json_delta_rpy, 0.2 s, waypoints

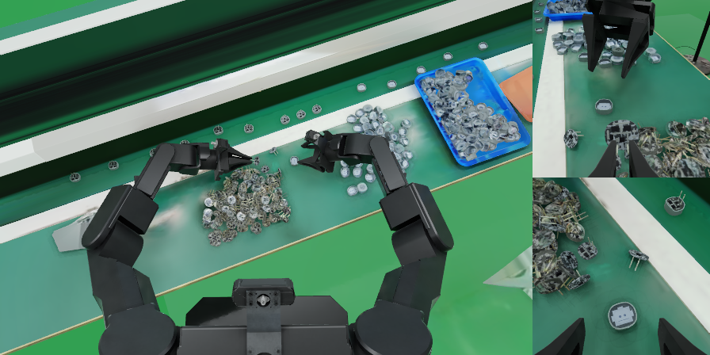R 530 -115 71, 19 75 -63, 97 -24 1, 49. L 498 44 109, 7 -96 -27, -100 -7 1, 8. Camera 27 -2 1226, 35 0 -94, -2 -100 0

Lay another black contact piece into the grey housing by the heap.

{"right": {"position": {"x": 7.9, "y": -8.1, "z": -12.0}, "rotation": {"roll": -0.8, "pitch": 1.2, "yaw": -0.4}, "grip": 0.50}, "left": {"position": {"x": -0.5, "y": -0.3, "z": -0.6}, "rotation": {"roll": -0.3, "pitch": 0.2, "yaw": 0.0}, "grip": 0.03}}
